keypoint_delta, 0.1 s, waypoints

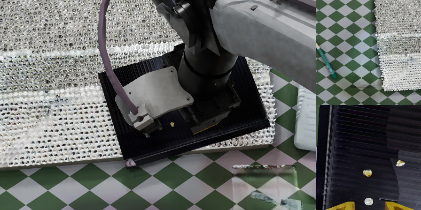R 31 666 264, -13 99 -8, -46 1 89, 21. L -273 399 260, -2 89 46, 100 1 2, 94. Camera 718, -1 93 38, 100 1 0

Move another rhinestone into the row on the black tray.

R498509500498498500502499493 L500500500500499500500499500
